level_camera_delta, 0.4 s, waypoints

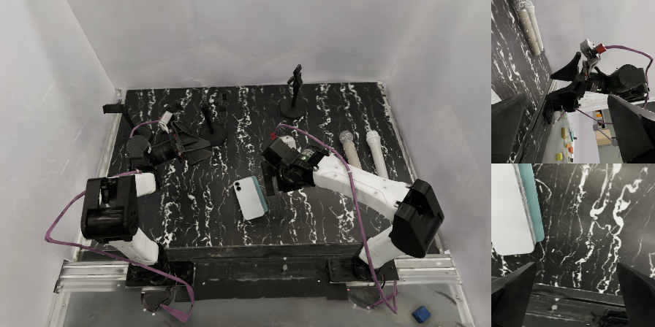R 104 830 405, -7 90 42, 98 -2 21, 90. L -135 744 494, 92 -5 40, 5 -97 -24, 90. Camera 962, -2 86 51, 100 2 0

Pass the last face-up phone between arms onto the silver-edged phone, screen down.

R513494499500501501501 L500500500500500500501
